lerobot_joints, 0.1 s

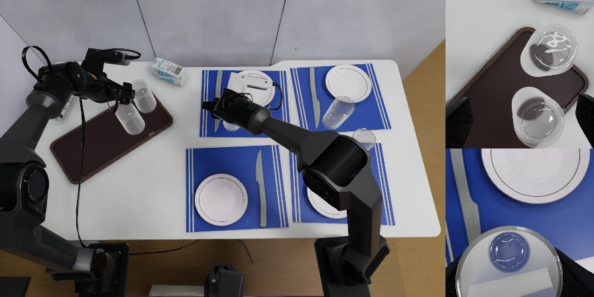R joints 40 121 -90 -32 51 72, 403 -42 105, 42 -7 -90, -21 -98 -2, 63. L joints 0 100 -75 -8 42 15, 434 284 165, 39 -11 -91, -19 -98 3, 86. Camera -1 1 863, 36 -1 -93, -2 -100 0
{"right_j1.pos": 39.9, "right_j2.pos": 121.2, "right_j3.pos": -90.4, "right_j4.pos": -31.7, "right_j5.pos": 50.9, "right_j6.pos": 71.8, "right_grip.pos": 63, "left_j1.pos": 0.3, "left_j2.pos": 100.2, "left_j3.pos": -75.0, "left_j4.pos": -7.7, "left_j5.pos": 42.4, "left_j6.pos": 14.9, "left_grip.pos": 86}

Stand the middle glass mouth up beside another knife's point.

{"right_j1.pos": 40.1, "right_j2.pos": 122.6, "right_j3.pos": -91.9, "right_j4.pos": -32.8, "right_j5.pos": 50.4, "right_j6.pos": 72.3, "right_grip.pos": 22, "left_j1.pos": 0.3, "left_j2.pos": 100.9, "left_j3.pos": -74.2, "left_j4.pos": -6.1, "left_j5.pos": 40.6, "left_j6.pos": 14.4, "left_grip.pos": 84}
